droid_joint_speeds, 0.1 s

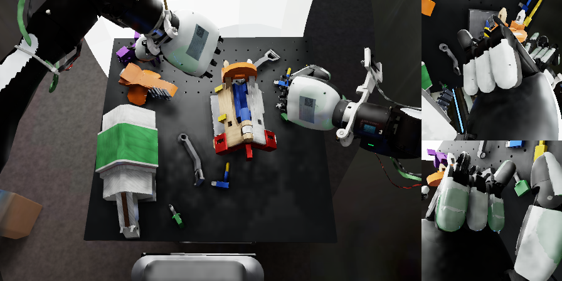R joints -35 -57 70 -64 31 -72, 523 -188 80, 43 -8 -90, -24 -97 -2, 23, tips 40 95 68, 43 51 76, 23 76 1, 39 72 -12, 53 71 -25. L joints -5 -87 103 147 -72 -23, 540 104 154, -9 42 -90, -6 -91 -42, 64, tips 31 -118 78, 35 -31 87, 15 -76 10, 30 -76 -4, 44 -76 -15. Camera 144 0 700, 39 3 -92, 2 -100 -3

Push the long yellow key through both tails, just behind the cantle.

[-0.29, -0.27, 0.30, 0.51, 0.15, -0.49, 0.69, 0.000, 0.000, 0.000, 0.000, 0.000, 0.000, 0.000, 0.000, 0.000, 0.000, 0.000, 0.000, 0.000, 0.000, 0.000, 0.00, 0.00, 0.00, 0.00, 0.00, 0.00, 0.25, 0.000, 0.000, 0.000, 0.000, 0.000, 0.000, 0.000, 0.000, 0.000, 0.000, 0.000, 0.000, 0.000, 0.000, 0.000]
